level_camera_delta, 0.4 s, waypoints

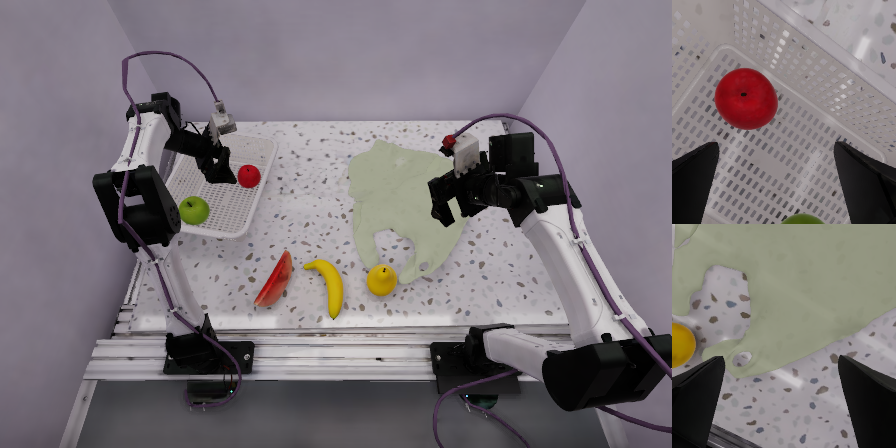R 252 622 412, -31 75 59, 84 -7 53, 87. L -289 717 589, 68 68 26, 42 -8 -90, 87. Camera 850, 0 87 50, 100 0 0

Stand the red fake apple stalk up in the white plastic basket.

R500500500 L493478474498527541501
